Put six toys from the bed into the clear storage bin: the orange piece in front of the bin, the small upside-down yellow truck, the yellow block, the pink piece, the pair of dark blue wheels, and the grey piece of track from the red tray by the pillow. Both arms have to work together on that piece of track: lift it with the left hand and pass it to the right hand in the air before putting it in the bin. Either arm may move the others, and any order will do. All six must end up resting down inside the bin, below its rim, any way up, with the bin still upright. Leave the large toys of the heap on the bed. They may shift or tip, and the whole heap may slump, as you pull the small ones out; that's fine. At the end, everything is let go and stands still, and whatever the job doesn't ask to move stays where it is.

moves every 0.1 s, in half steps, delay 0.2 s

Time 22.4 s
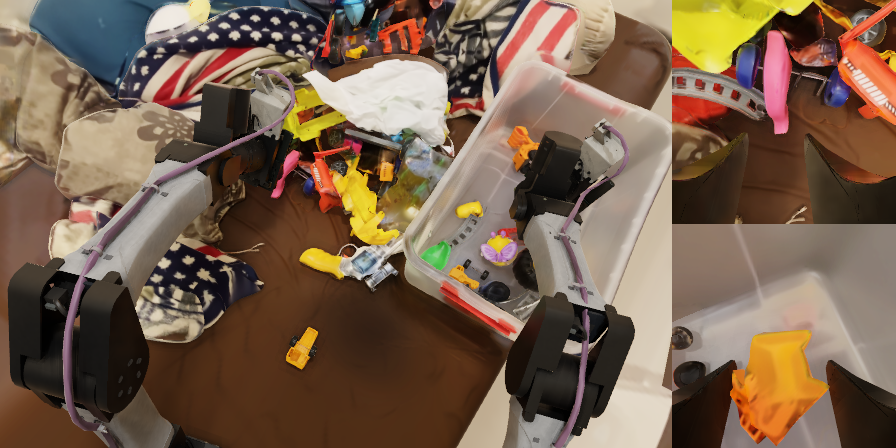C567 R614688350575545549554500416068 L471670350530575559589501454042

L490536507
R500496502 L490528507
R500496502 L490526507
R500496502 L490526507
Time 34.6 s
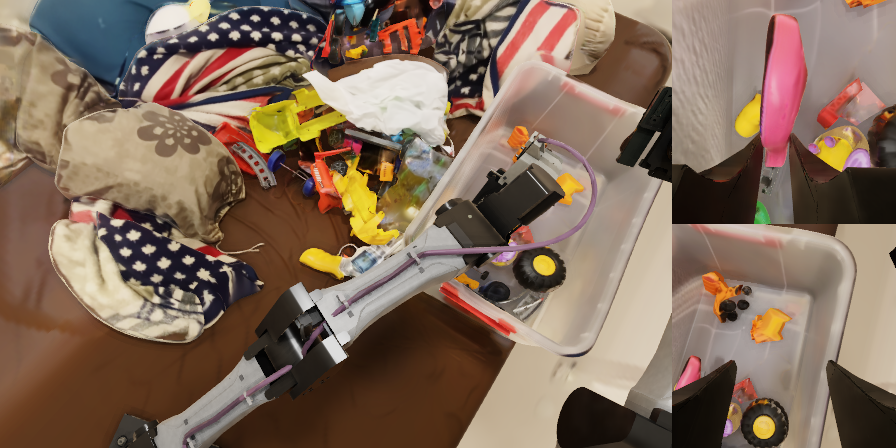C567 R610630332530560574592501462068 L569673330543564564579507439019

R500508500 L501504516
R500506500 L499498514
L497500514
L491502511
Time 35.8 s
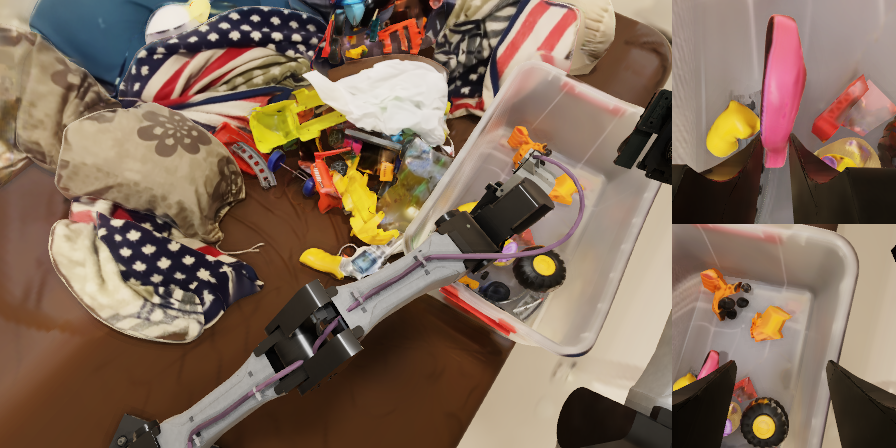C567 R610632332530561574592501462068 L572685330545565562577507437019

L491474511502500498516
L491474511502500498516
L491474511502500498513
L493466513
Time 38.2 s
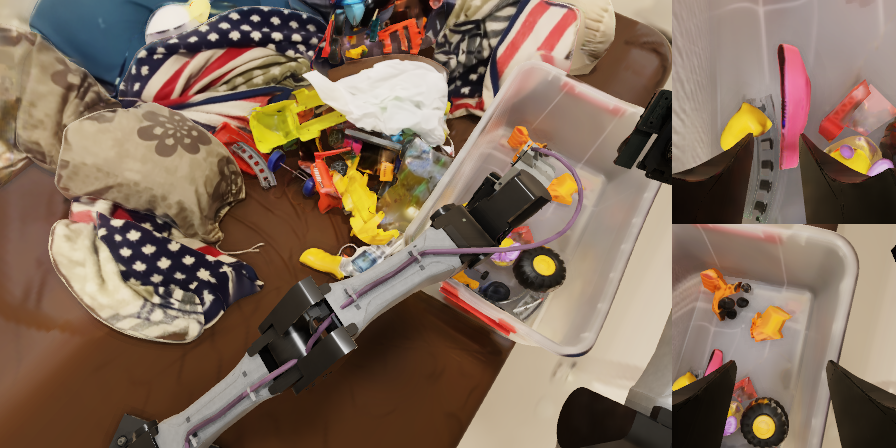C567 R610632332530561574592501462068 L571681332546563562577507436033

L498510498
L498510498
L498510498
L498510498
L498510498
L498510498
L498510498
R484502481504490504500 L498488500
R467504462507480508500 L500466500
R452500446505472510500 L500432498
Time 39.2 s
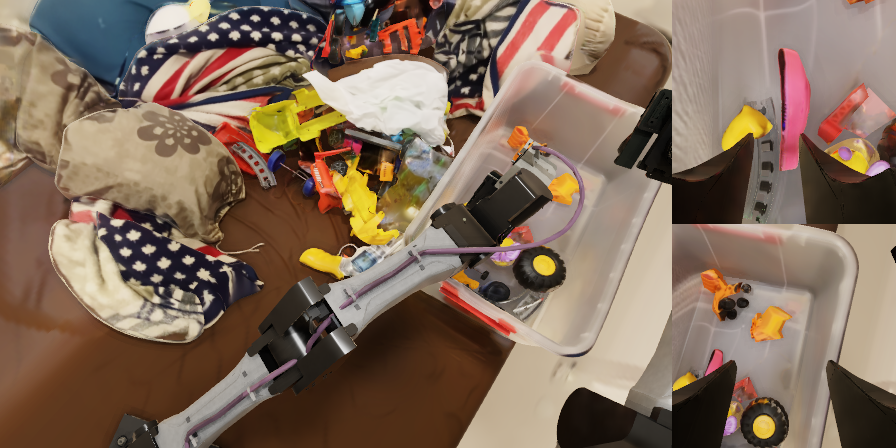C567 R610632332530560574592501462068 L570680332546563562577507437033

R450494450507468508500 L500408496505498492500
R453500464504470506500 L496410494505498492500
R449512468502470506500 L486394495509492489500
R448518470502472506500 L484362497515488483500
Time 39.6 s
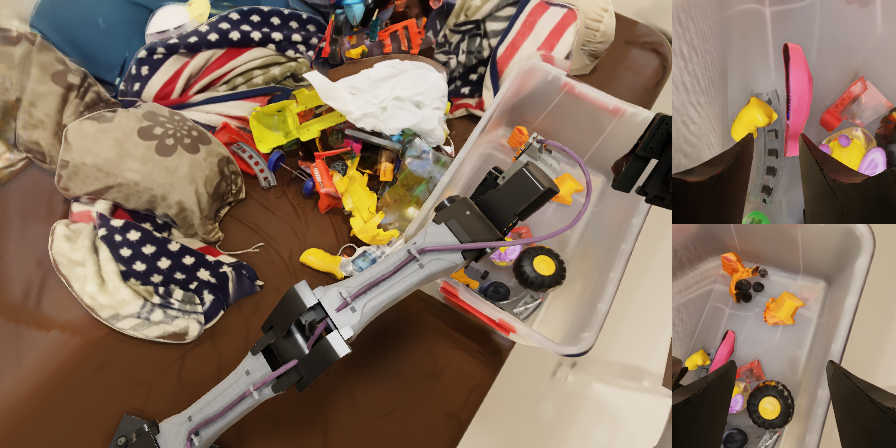C567 R605630323520558579595506471068 L569677331543566561577508437033

R450516472502474506500 L477348494517486481500
R450510472502474504500 L469348492515482481500
R448508472502476502500 L463364491513478483500
R450508474502478500500 L463388489509478487500
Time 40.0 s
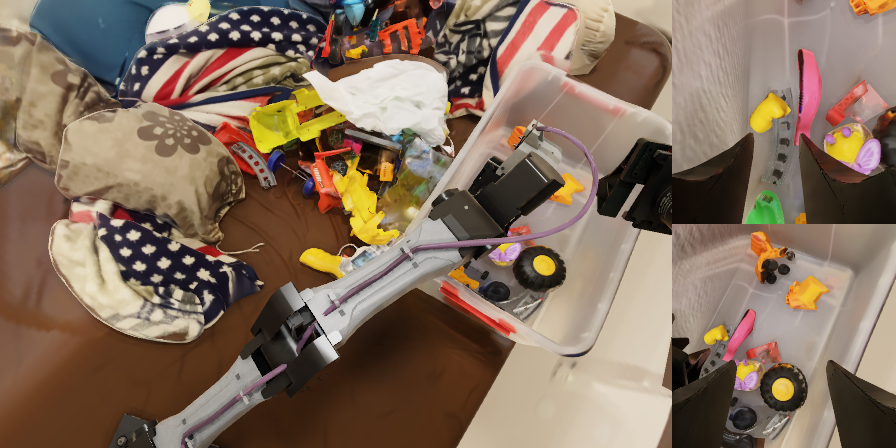C567 R597632317509557582598510482068 L565665331541563566581508442033

R440510473502476500500 L453402492505476488500
R430512471502474500500 L449404494503474486500
R419514468502472498500 L440404501501470484500
R409512471504470498500 L433404509501468482500
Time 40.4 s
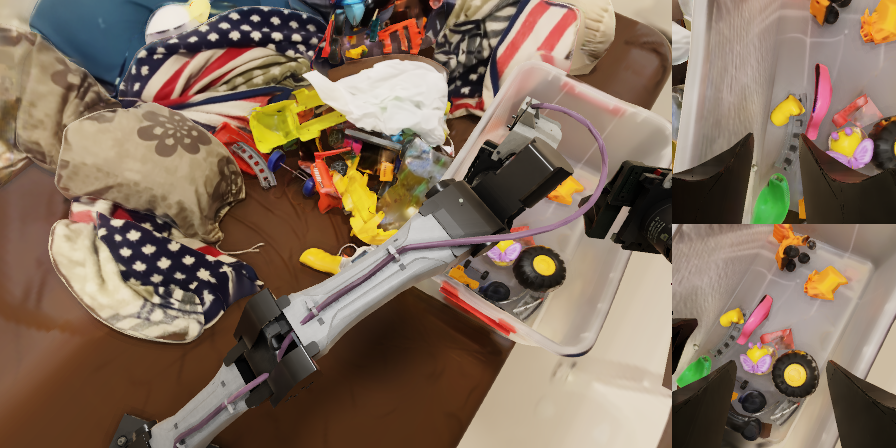C567 R590632311503556583599510490068 L559653331536560572587506452033

R406512473502470496500 L429412518500466480500
R408514473502472496500 L422416528498464478500
R410518475502472494500 L414424535496464478500
R410520473500472494500 L411432537496464480500
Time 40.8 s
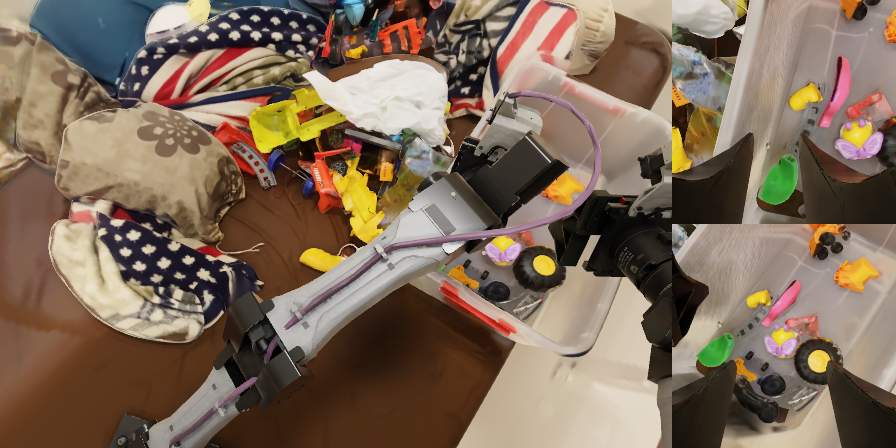C567 R578633304495554584600509501068 L551649330526563573593503464033

R412520473499474492500 L395442548497460484500
R412518473499474492500 L380452557495456488500
R416518472499474490500 L370466562494454494500
R420520474497476488500 L388478555493458490500
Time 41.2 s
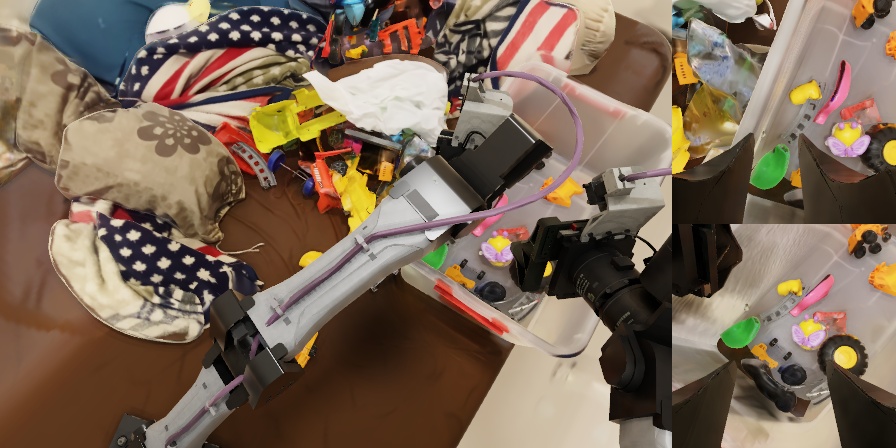C567 R564634298486553584599506513068 L544646331522567571597493477032

R422524474497478486500 L418478530493466487500
R424526474497478484500 L429482518491470487500
R426528472497478484500 L429484514489472487505
R428528472497480484500 L425484522491470485505
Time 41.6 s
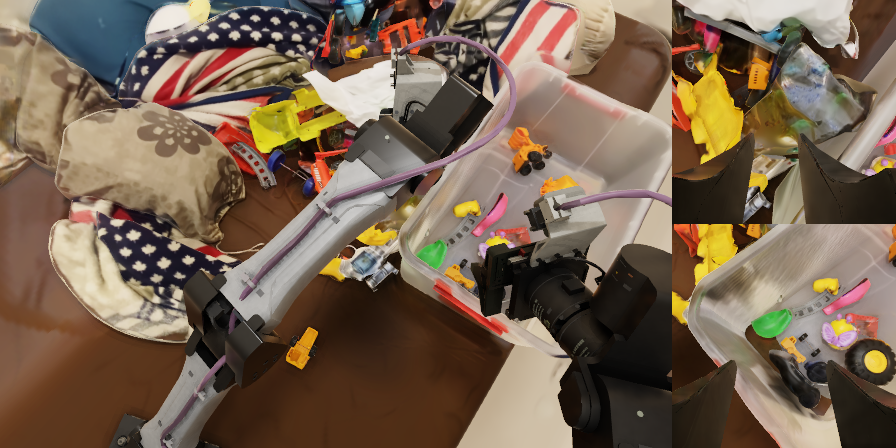C567 R550635292478552582597501526068 L526649340506571570600492499032

R428530472497480484505 L425486522491472483500
R428530472497480484505 L427492518489472483500
R430534473497478484507 L429494514489474485500
R432536473497478484500 L433490513489472485500
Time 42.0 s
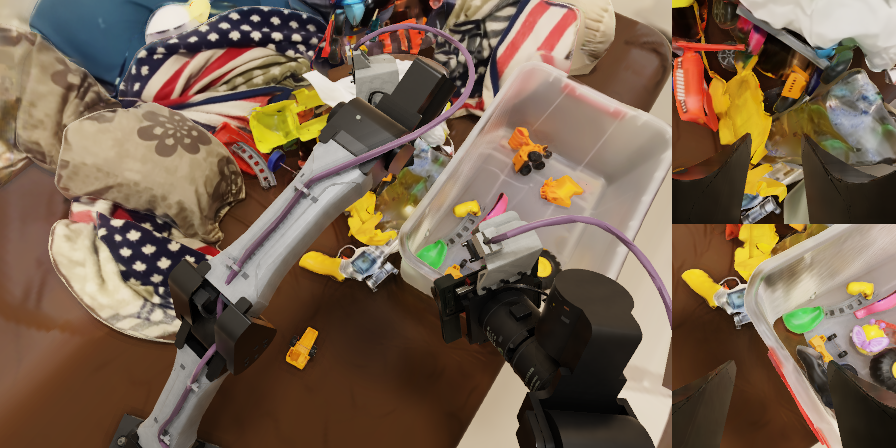C567 R537637286470553579592495538070 L515652344497576565598490516037

R432540473495476484505 L433492513489474485505
R430540473495476486500 L435492517493472483505
R432546475493474489505 L438498523493472485505
R432550475493474490500 L435506517491472487500
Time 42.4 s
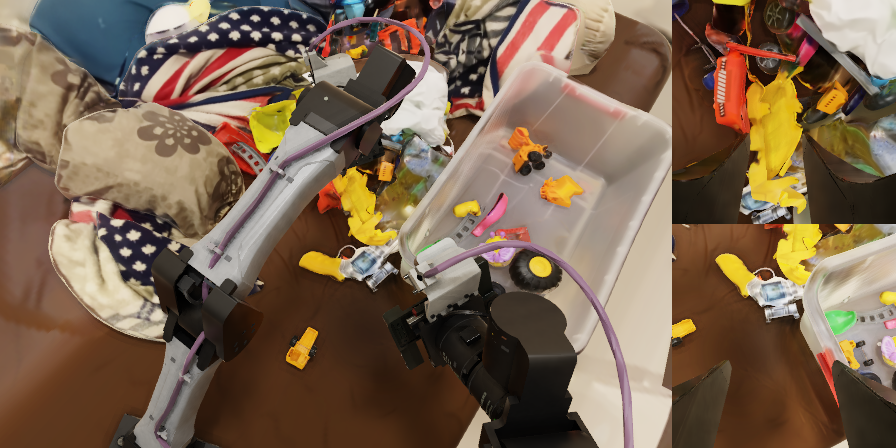C567 R524640280463555575586490550077 L503655347491581558594488532040

R434556477491472493505 L439512517491474487500
R434560477489470493500 L441518519489474487500
R434566479488468495500 L443526514487476489500
R432574481486468497500 L447532516487476491500
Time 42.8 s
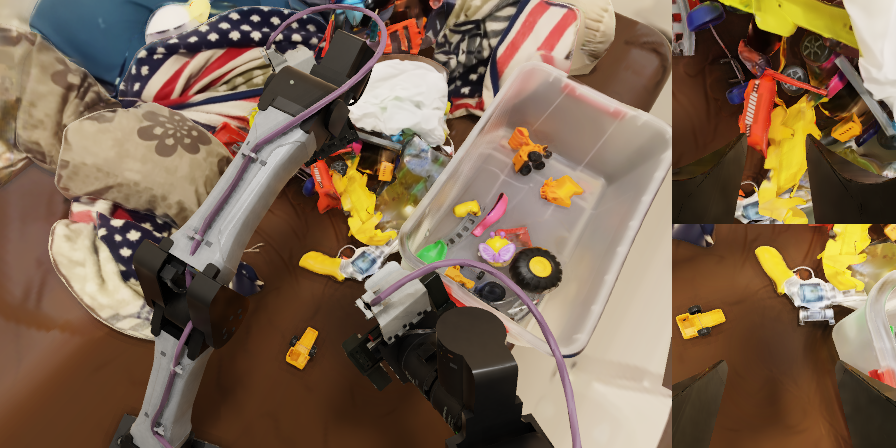C567 R514646275455558568578489561082 L492657350487584553587485546043

R434580479482466499500 L453532520489478491500
R434580477482466499500 L457530519491480491500
R436574479482466501500 L459526519493480490500
R440574477484466501500 L461524517493482490500
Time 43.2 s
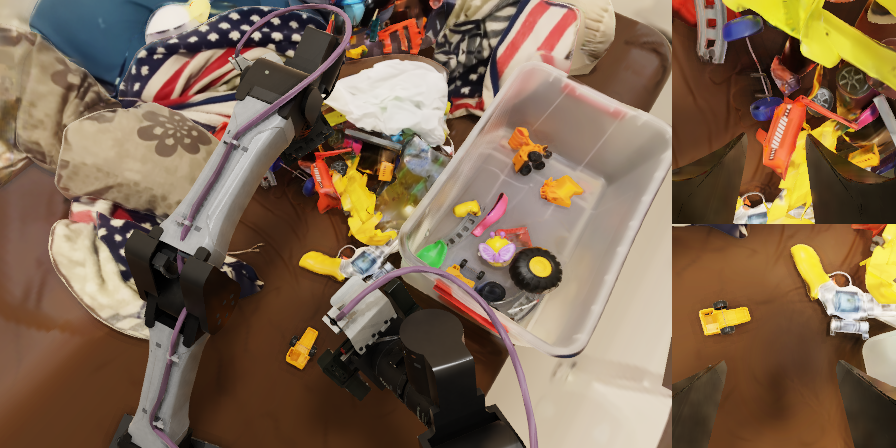C567 R506654273447560560570491571083 L483662353482588544580487558043

R444572478484470501500 L465526517491482493500
R446570478484470501500 L469526516491484493500
R452566480486474501500 L475528518493486492500
R456564479486476499500 L477526516495488492500
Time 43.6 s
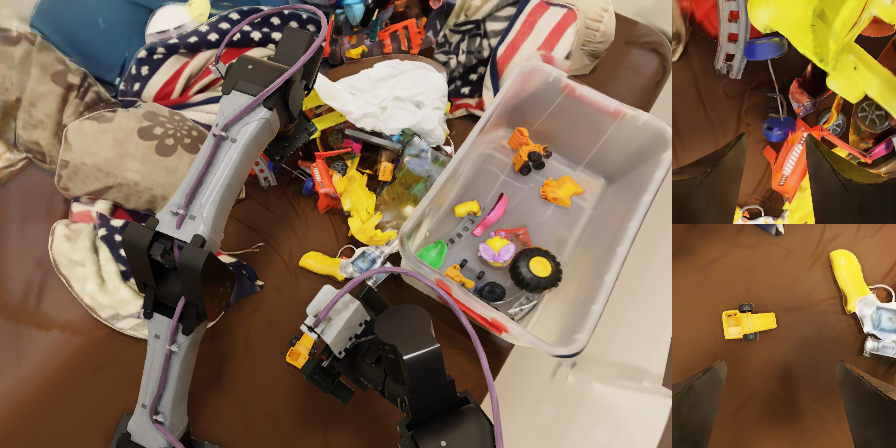C567 R498662271439561550560495580083 L476667355480590538574488567043

R460562481486478499500 L481524512496490494500
R463560485488480499500 L485522511496490494500
R473550484490484499500 L491516509498494496500
R475548484490486499500 L493516509498494496500
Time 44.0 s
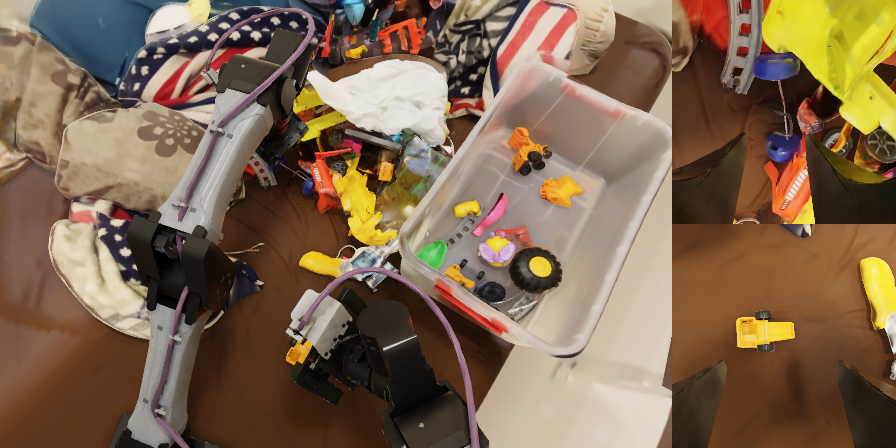C567 R493668270434561543554498584083 L473671356478592534569490571043

R475546486490488499500 L490514507498496496500
R477544484490488497500 L490514507498496496500
R481546483490490497500 L492514507
R481542487490490497500 L494516506
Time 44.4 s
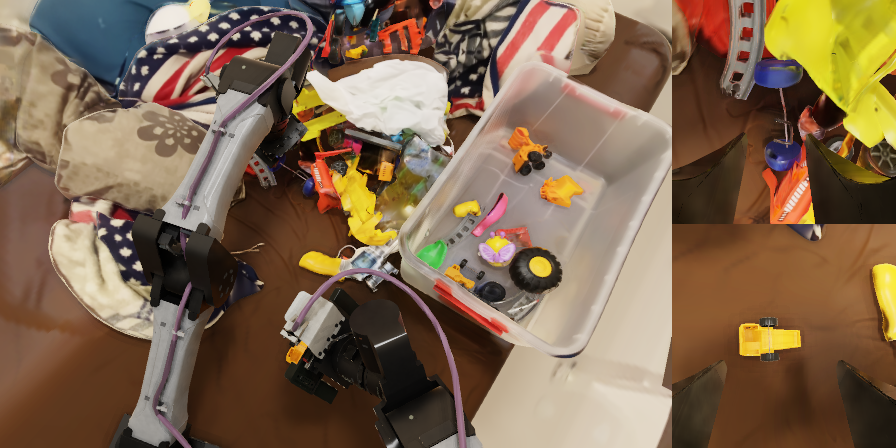C567 R491671270432561541551499586083 L472674357478592532568490573043

R483544487490490497500 L496518506
R483544487490492497500 L496518504
R481542487492492497500 L496524498
R483542485490492497500 L496516498
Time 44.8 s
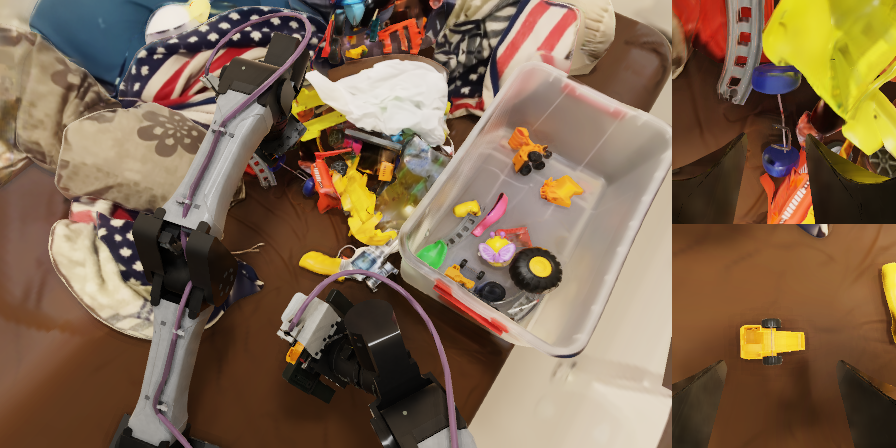C567 R490674271432561540550499586083 L472675358478592533567490573043

R487540485490492497500 L496502500
R489534487490494497500 L496496500
R489532487490494497500 L496496500
R491530487490494497500 L496496500
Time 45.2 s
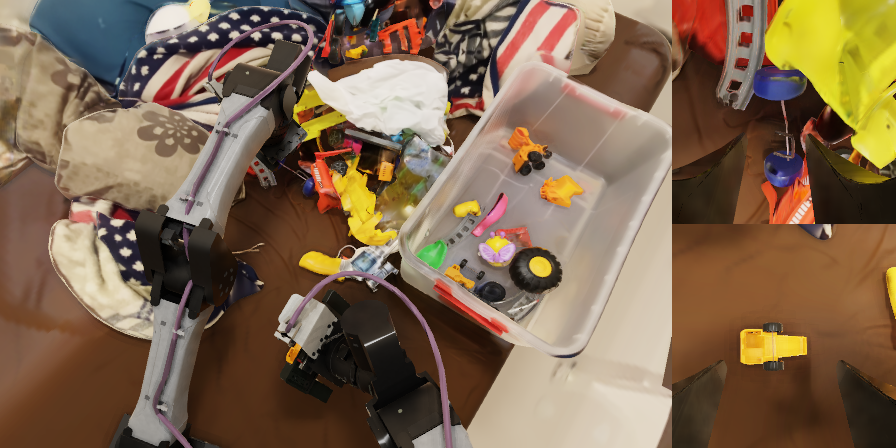C567 R489675271432561540550499587083 L472678358478592531567491574043

R489530487490494497500 L496494500
R491522489492494499500 L496492500
R493510492 L496488500
R496504494 L498484502
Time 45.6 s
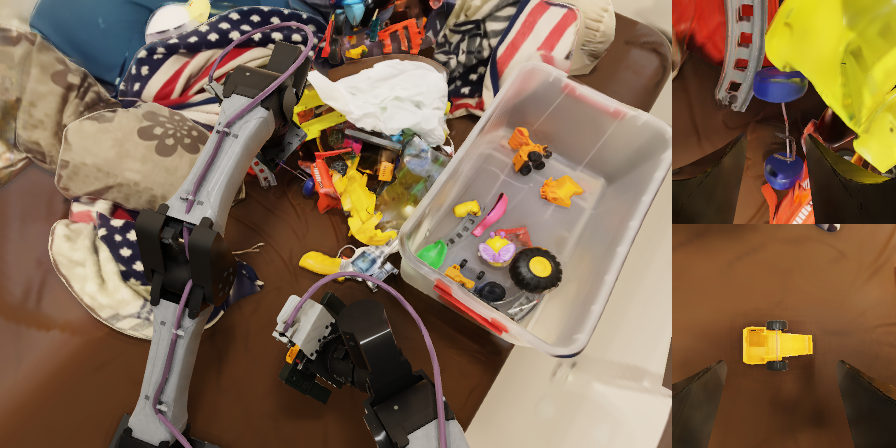C567 R488678270432563537549501587083 L472680358478593530567492574043

L500482502
L500482502
L500486502
L500492502
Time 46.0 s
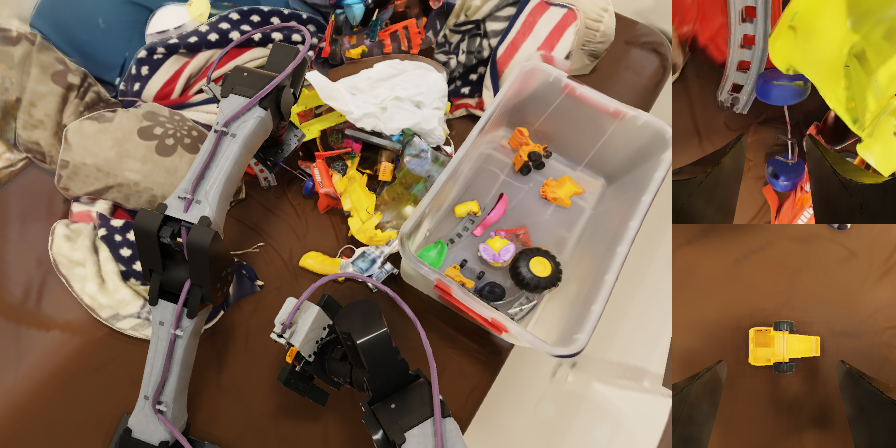C567 R487679269431564535547503588083 L472679358479593530567491574043

hold
hold
hold
R496514502 L502514498500500500476
R488530505 L504530496500502500476
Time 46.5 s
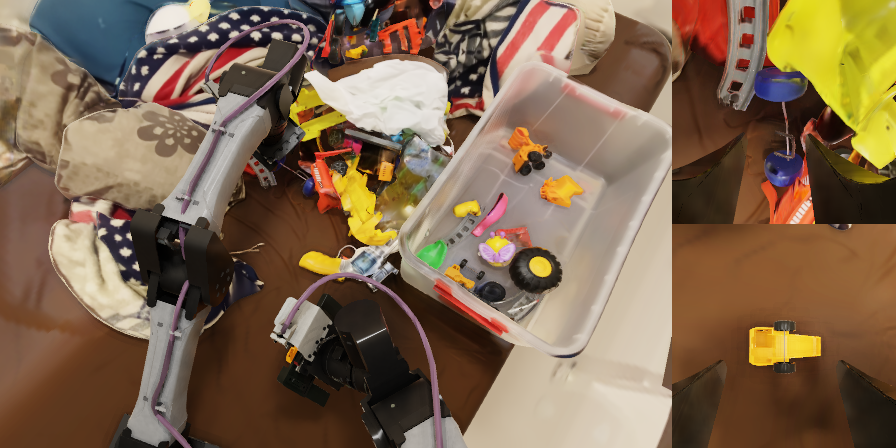C567 R487679269431564535547503588083 L472678358479593531567490574043

R486538505 L503542492498502500485
R488542503 L503546490
R492538505 L505542492
R492532507 L506534494
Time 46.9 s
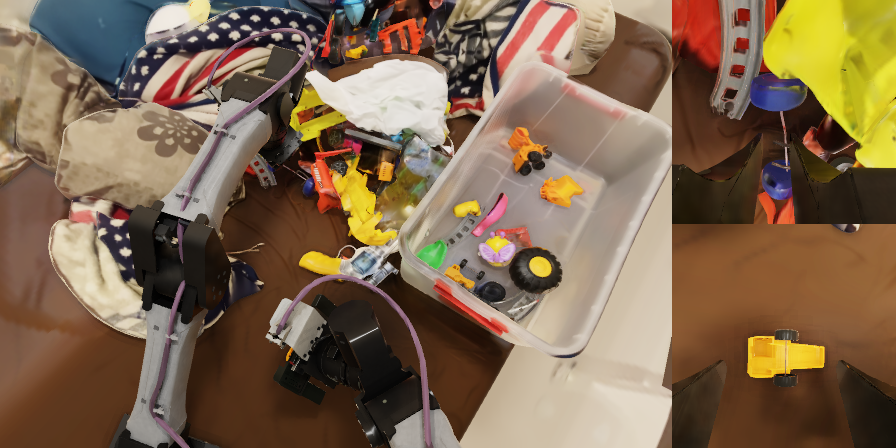C567 R485683269430563534545503589083 L472683358479592532567489574019

R498524504 L506522494
R500520504 L506520496
R500518506500506498500 L506520494
R502516506500506498500 L508520493
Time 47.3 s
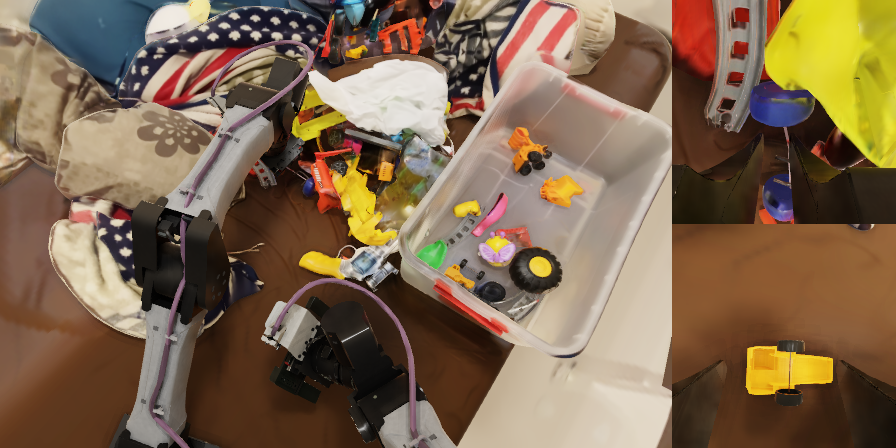C567 R483687270430563533544503590083 L472687358479592532567489574019

R502518506500506498500 L505522492
R501518508500506498500 L508524493
R500518506500506498500 L507524491
R505512508500508498500 L508520493
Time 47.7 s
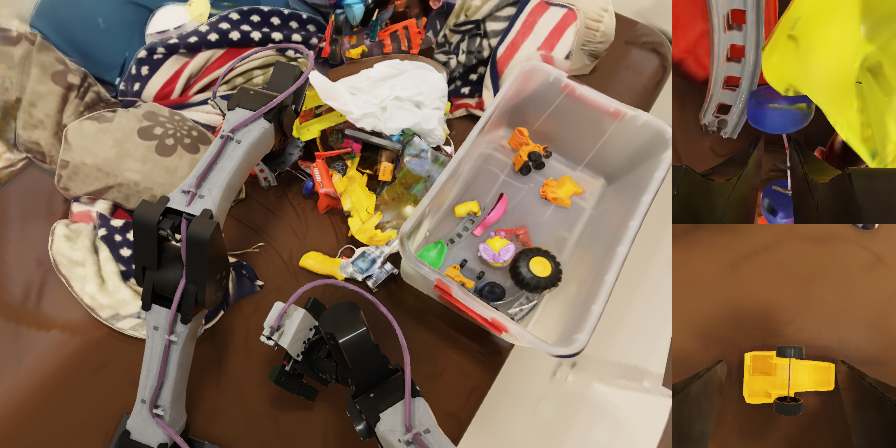C567 R482690270430563532544502590083 L472689359480592533566489574019

R507504511500508500500 L510518495
R509504511500508500500 L510516495
R509504509500508500500 L510516497
R509502509500508500500 L510516497
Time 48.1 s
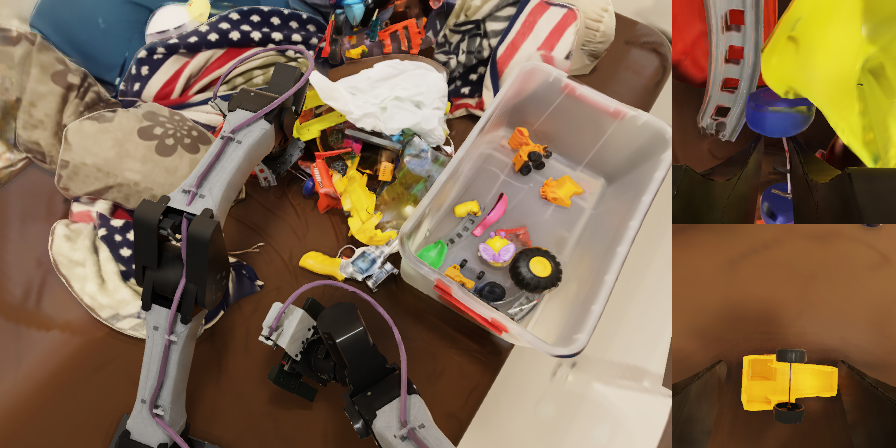C567 R482691270430564532543502590083 L472690359480592533566488574019

R509504509500508498500 L510516497
R509502509500508498500 L510516497
R509502509500508500500 L510516497
R509502509500508500476 L508518497496500502482
R506504506500506498476 L504522496496500502482
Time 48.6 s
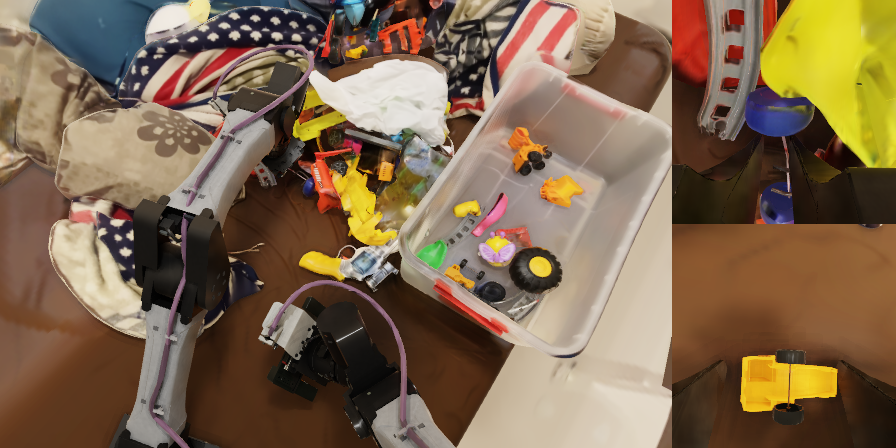C567 R482691271430563532544502590083 L472689359480592533566488574019

R506504502498502498486 L502524494494500502494
R504504500500502498493 L501524492494502504500
R502502500500500500493 L501524492494502504500
R504504500500500498493 L501524492494500502500
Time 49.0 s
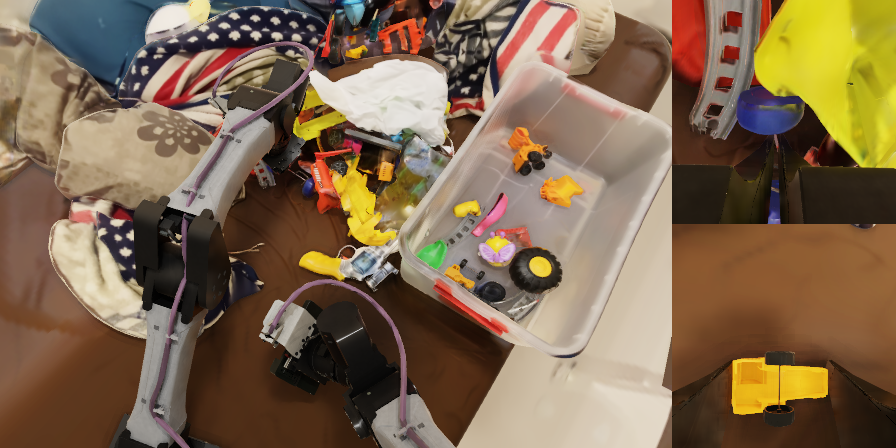C567 R482691271430563534545502589067 L473688360480592534566487574003

R502504498498500500460 L501524492494500502498
R502502498 L501524492494502502498
R502502500 L501524492494502502498
R504504500 L501524492494502502498
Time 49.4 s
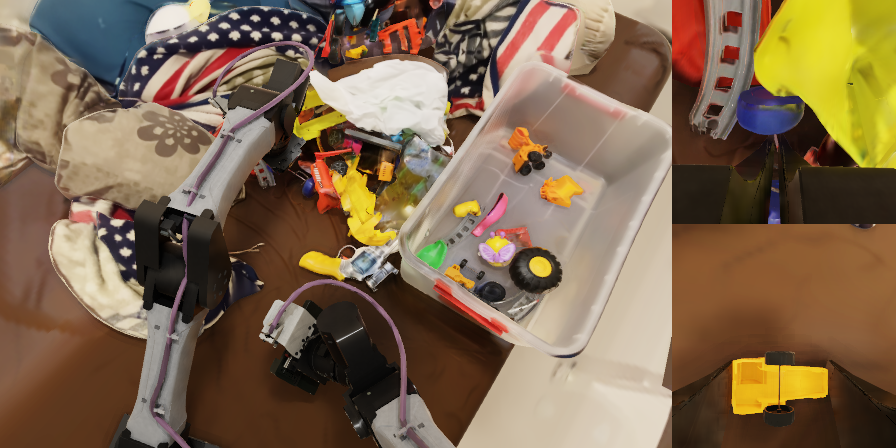C567 R482691271430563534545502589067 L473688360480592533566487574003

R502502500 L501524492494500502498
R504504500 L501524492494500502498
R504504500 L501524492494502502498
R504502500 L501524492494502502498
R504502500 L499524492494502502498
R502504500 L501524492
L501524492494502502498
L501524492494500502498
L501524492
L501524492
R504490498 L497518482494514502498
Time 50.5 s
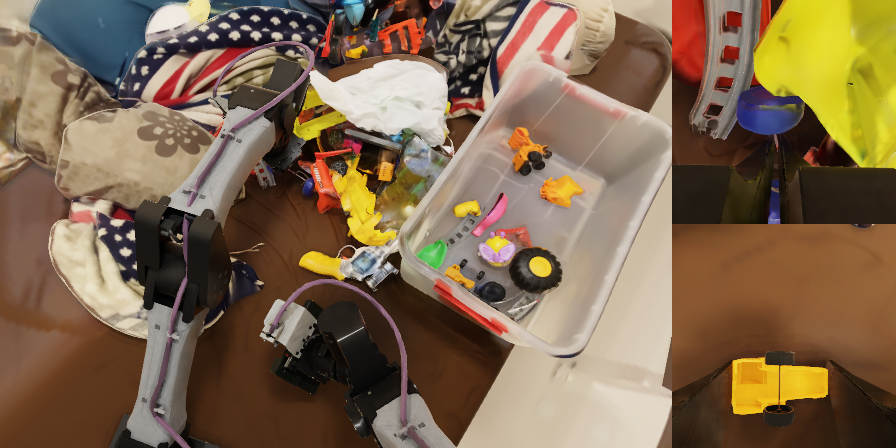C567 R482691271430563534545502589067 L473688360480592533566488574003

R506476498 L494512474494528502498
R508452497 L491506467494540502498
R506430498 L489502459490548505498
R505406508510504503490 L488494455488552503499
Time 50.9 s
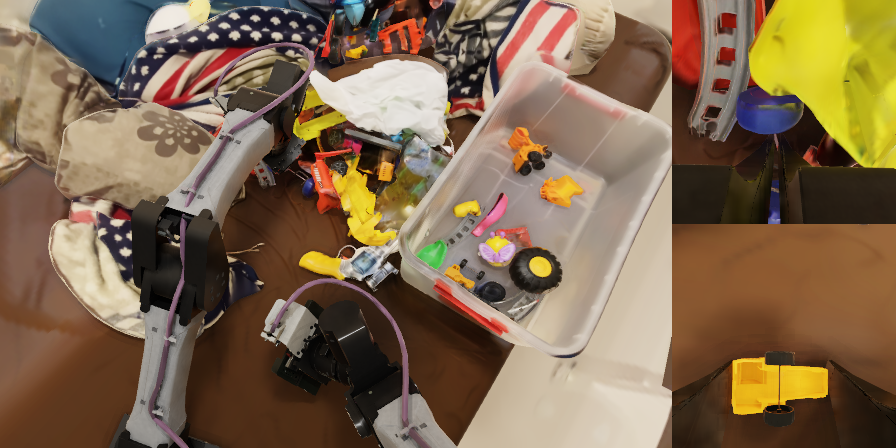C567 R483691270431565533546504589067 L473688360482591536569486571003

R504382522518506505490 L488488453486556503500
R503366538525510508490 L487444465494544500500
R501362544527512510490 L488390481506530496500
R501384538525510508490 L487376485510518495500
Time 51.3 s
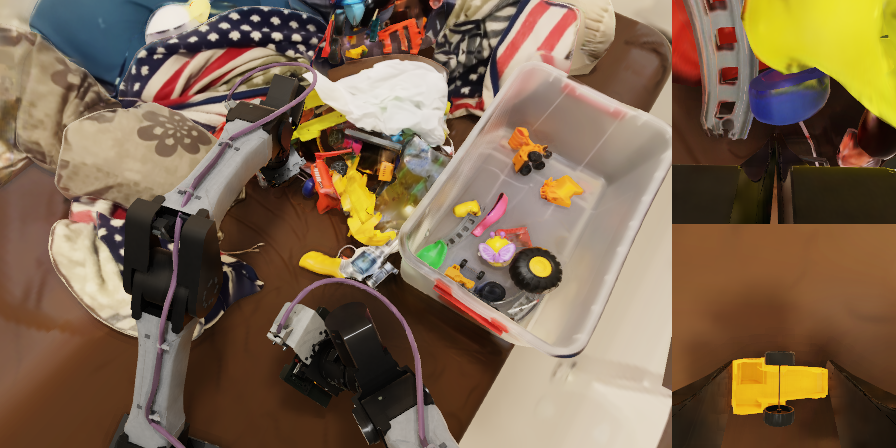C567 R488686266436571530549507587067 L473693354487594532585493553000

R497404532521508508490 L490376497515510493500
R494416529521506508490 L490386507515504493500
R492422527519504509490 L491396509515502493500
R490420525519502509490 L493404513517502493500
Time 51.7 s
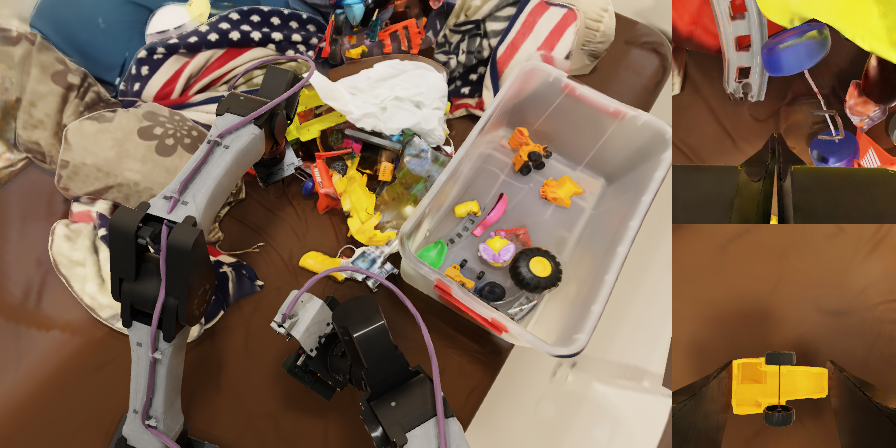C567 R491678269439570537555504584067 L472684349490595529589496545000

R486424525519500511490 L493416511515500493500
R486424523521500510490 L491416511515500493500
R486426523521500510490 L493414511517500493500
R486424521519500511490 L493414511517500493500
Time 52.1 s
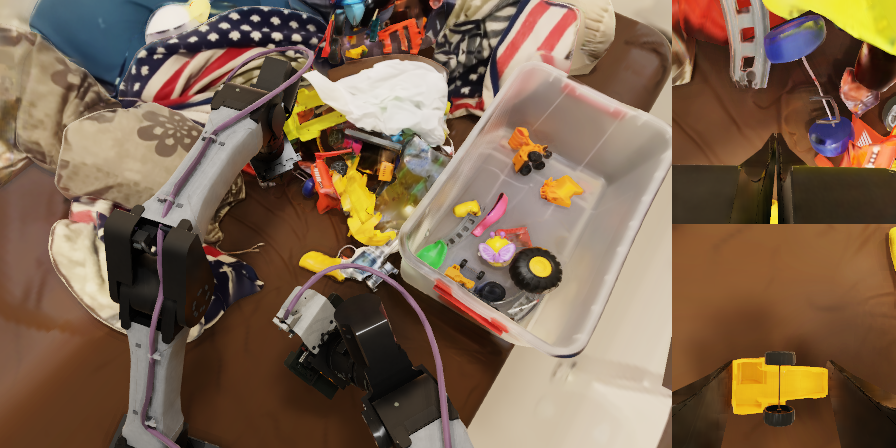C567 R492676270441571538557503582067 L472680349490595529590496544000

R488426521519500509490 L493412509515500493500
R488424521519500509490 L493408511517500493500
R486424523521500510490 L493416513517500493500
R484428523519500511490 L493426509515500493500
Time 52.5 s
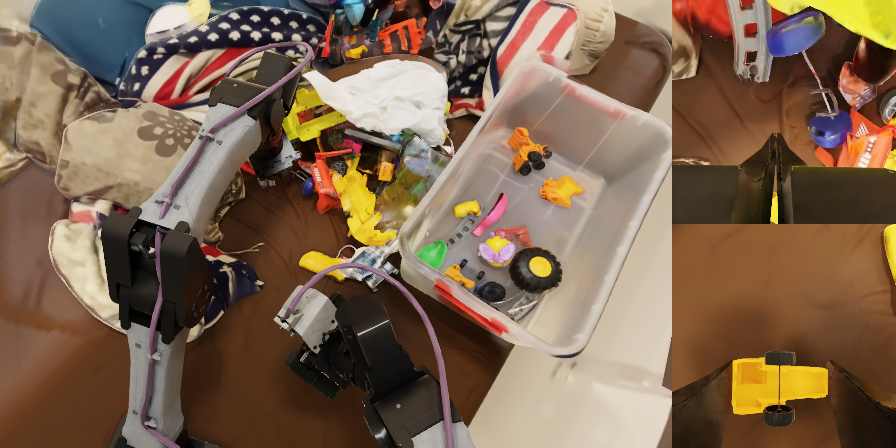C567 R493675270441571539558503582067 L472677349490595529590496544000

R484430521519498511490 L493430509515500493500
R484432521519498511490 L493432509515500493500
R484432521519498511490 L493432509515500493500
R485444515515498509490 L493432509515500493500
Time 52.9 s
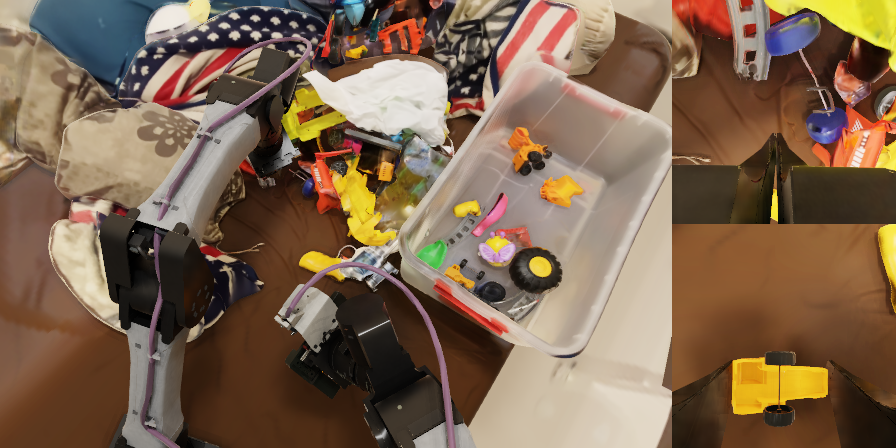C567 R493674270442570540558502581067 L472676349490595529590496544000

R489466509508498505490 L493438509514500495500
R492488501 L494456506512500495500
R494498498 L496480502
R496500498
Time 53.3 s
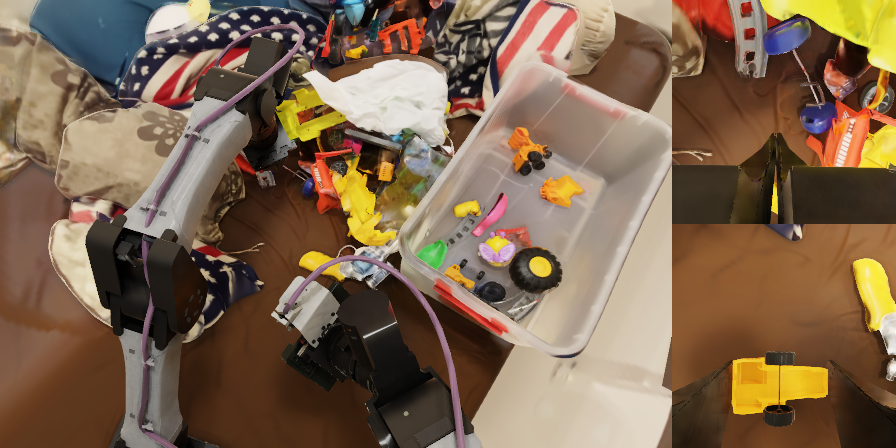C567 R491666273439565545559498581067 L471669350493593535589491544000

L500514498
L500516496
L500516496
L500516496
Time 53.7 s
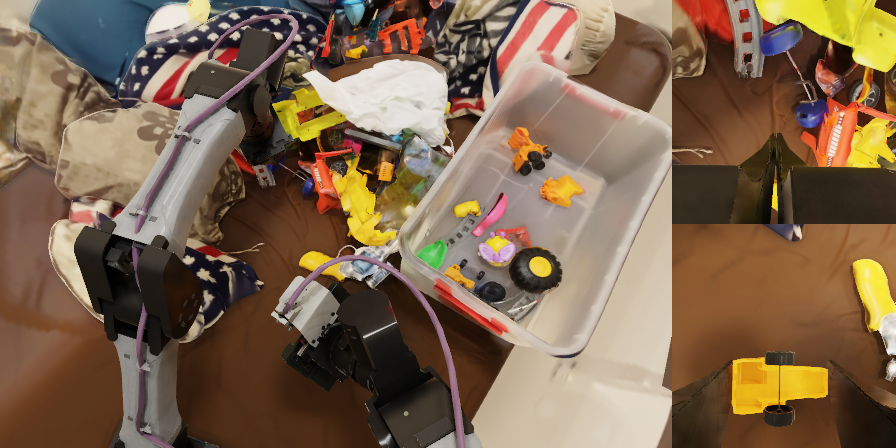C567 R491666273439565545559498581067 L471666350494592538589488543000

L500510498
L500508500
L500506500
L500506500
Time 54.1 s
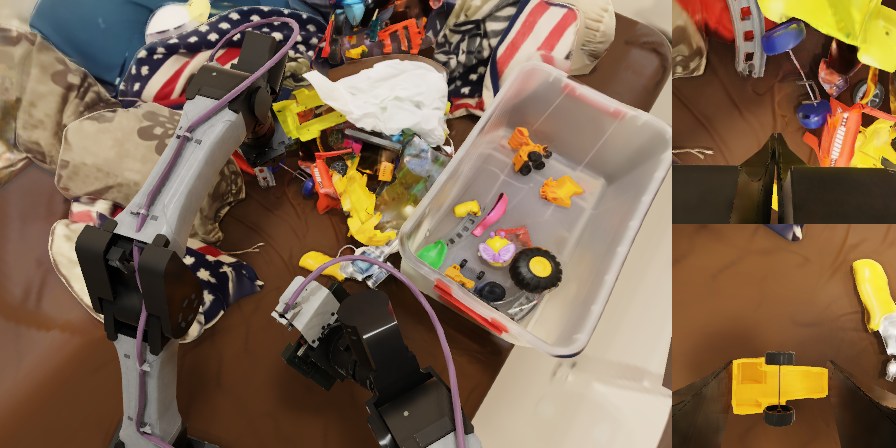C567 R491666273439565545558498581067 L471667350494593537589489543000

L500506500
L500504500
L500504500
L500504500
L500504500
L500504500
L500504500
L503512516498486502514
L508520531498472502508
L509528541500460502511
L509532541504452502500
L509528533506448502511
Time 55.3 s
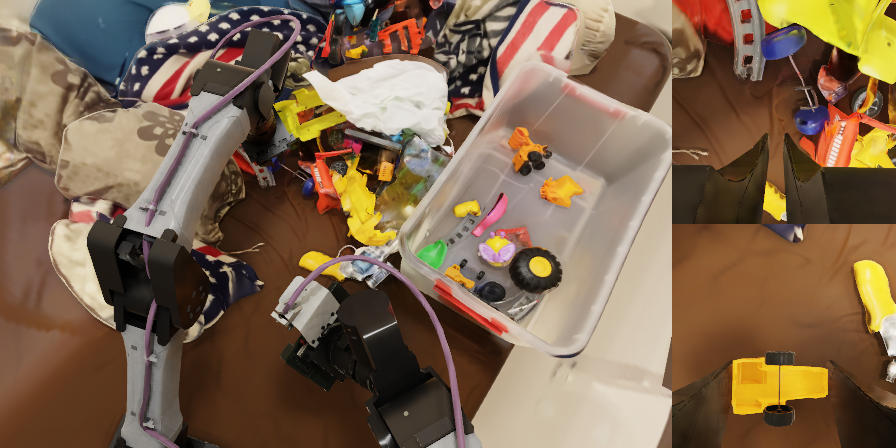C567 R491666273439565545558498581067 L471669352491594534586490549010

L508526529508446501508
L512532523506454504508
L513538517506464504500
L513540513506478504500
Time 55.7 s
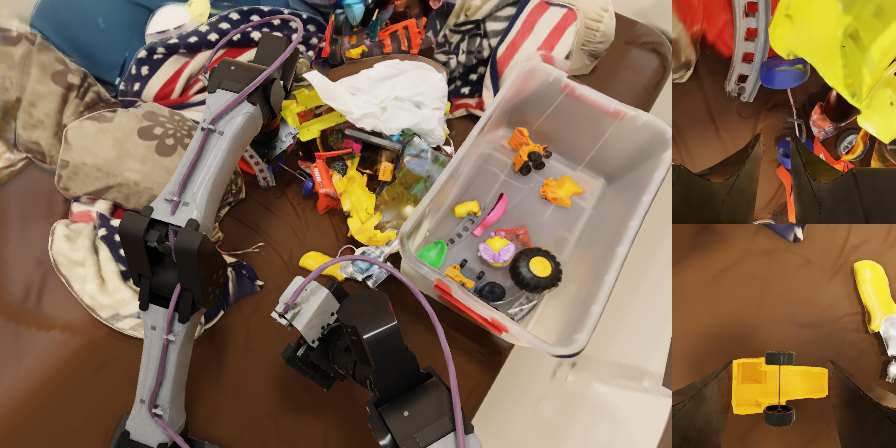C567 R491666273439565545558498581067 L471675356483594530572491569021

L513540509506486504500
L508542501500492504500
L510534497
L510528501
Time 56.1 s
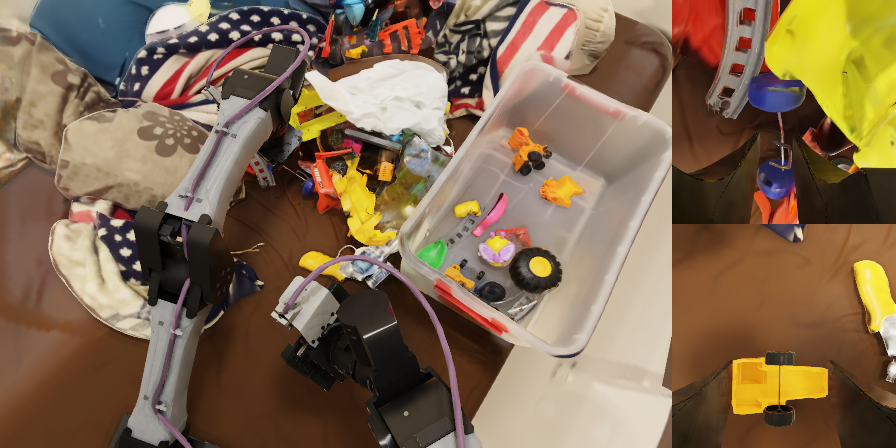C567 R491666273439565545558498581067 L472683358479593530564490576024

L510530497
L510518497
L510516497
L510520497
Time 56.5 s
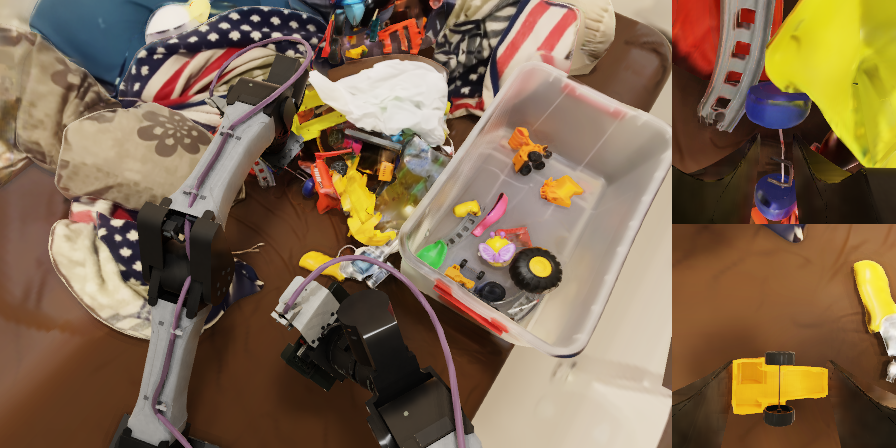C567 R491666273439565545558498581067 L472687359479593530563490577024

L510518495
L510518495
L510518497
L510514497
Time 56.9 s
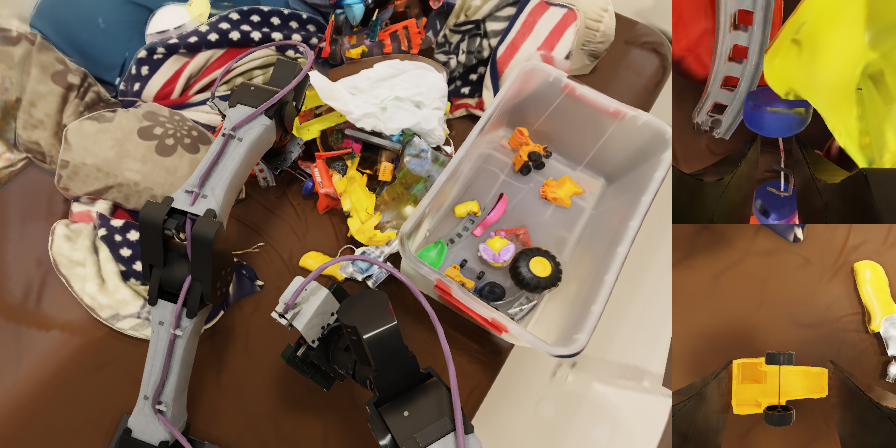C567 R491666273439565545558498581067 L472689359479593530563490577024

L510510497
L512510497
L510510497
L510510497
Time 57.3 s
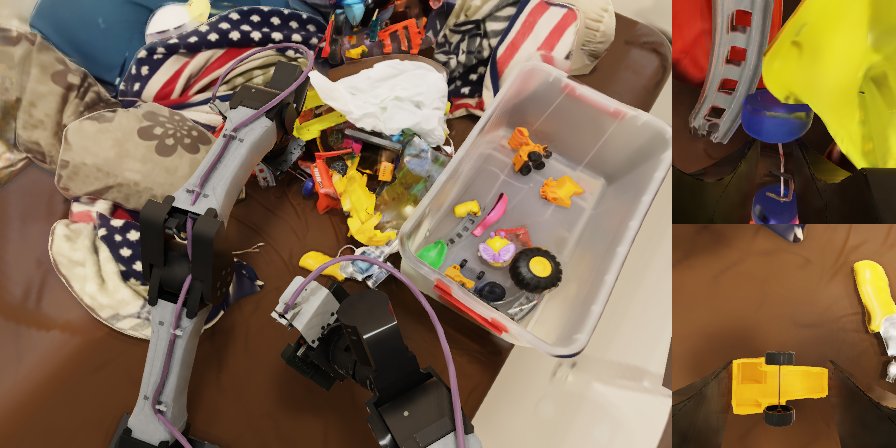C567 R491666273439565545558498581067 L472690359479593530563489577024

L510510497
L510510497
L508510497
L504508500
L500504500500500502476
L498500502500500500476
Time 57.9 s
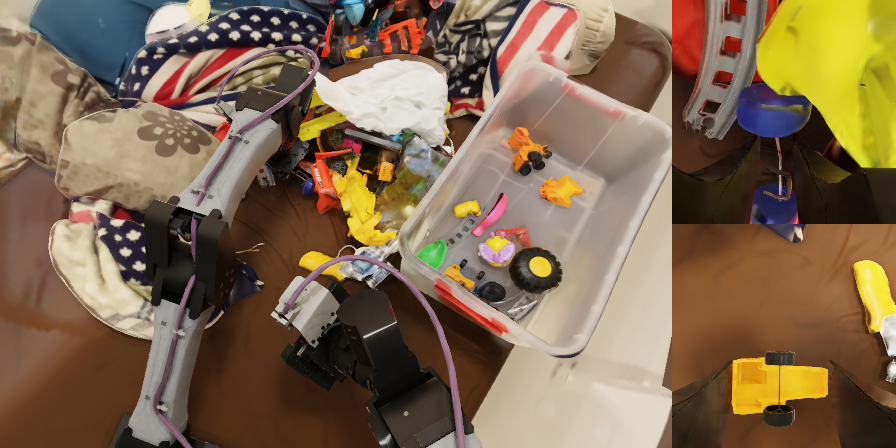C567 R491666273439565545558498581067 L474691359478593530563490577024

L500496502502500500491
L498498498
L498498496
L498498496
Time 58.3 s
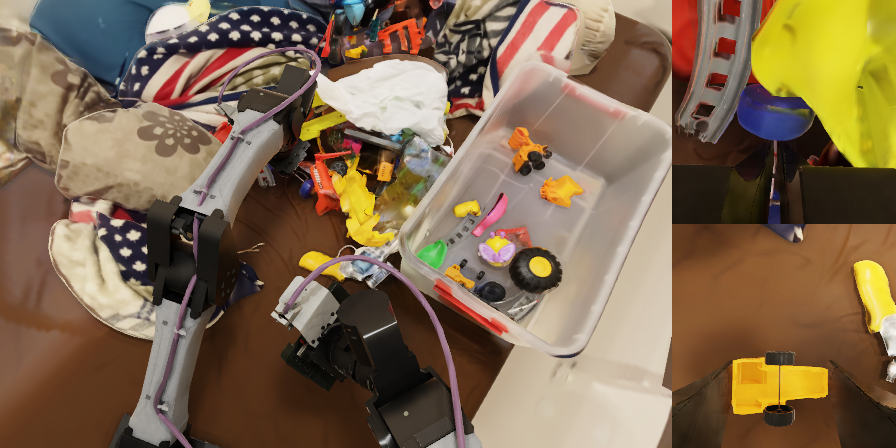C567 R491666273439565545558498581067 L474692359478593531562489578003

L496498496
L496498496
L498498496
L498498496
L498498496
L498498498
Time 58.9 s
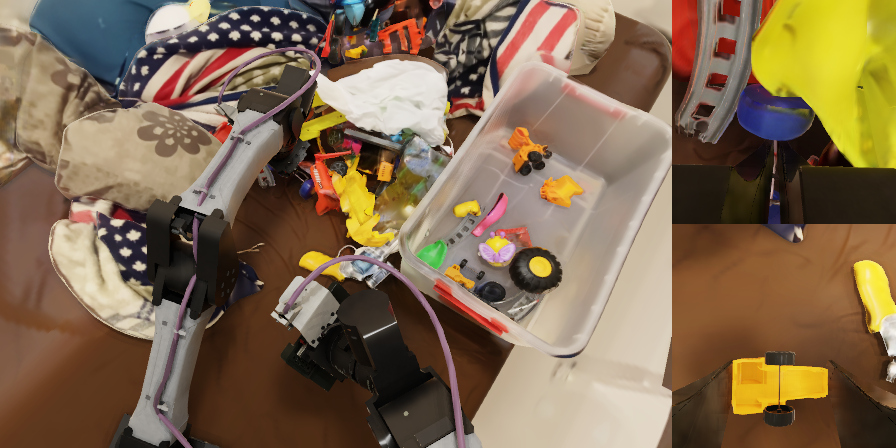C567 R491666273439565545558498581067 L474692359478592531562489577003

L498498498
L498498498
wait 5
L495492492500514500498
L493486483500528500498
L492480475496540500498
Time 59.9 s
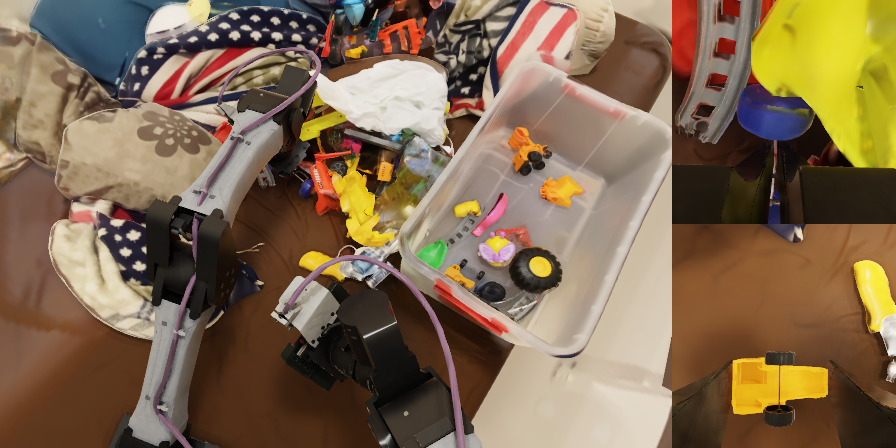C567 R491666273439565545558498581067 L474692359478592531563489577003

L492474471494546500498
L494466478496548498498
L497460482498548494498
L505432492503536490498
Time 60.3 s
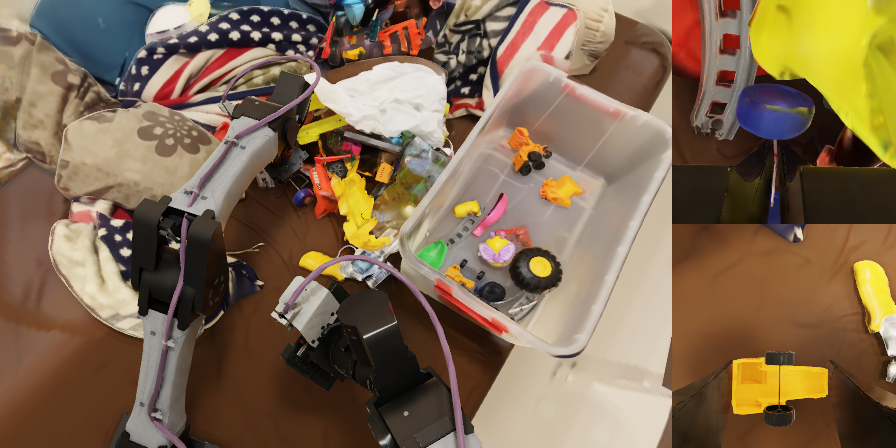C567 R491666273439565545558498581067 L472692355481593532576493564003

L506402494507524487498
L506376496511512487498
L508364501513504487498
L511376515515498485498
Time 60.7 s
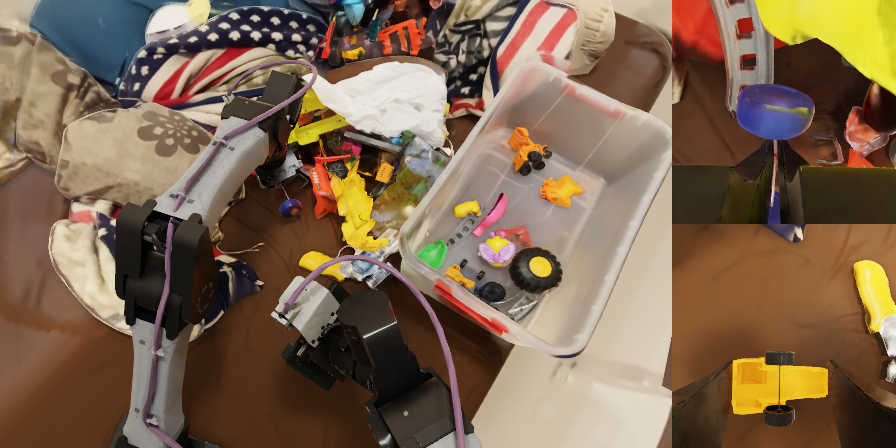C567 R491666273439565545558498581067 L471687349485594530588498548003

L514390525519496484498
L514418525517496485498
L514438523517494485498
L514448523515494485498
